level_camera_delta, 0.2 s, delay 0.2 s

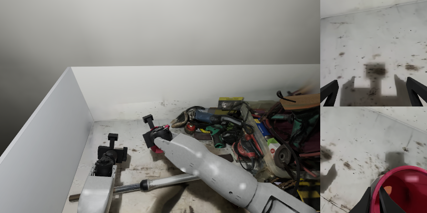R -39 660 470, -28 77 58, 88 -4 47, 11. L -226 728 439, -7 61 79, 99 13 -1, 89. Base. Camera 836, 1 69 72, 100 -1 0

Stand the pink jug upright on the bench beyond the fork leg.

R495564489497498499489 L500500500500500500499 B500500500
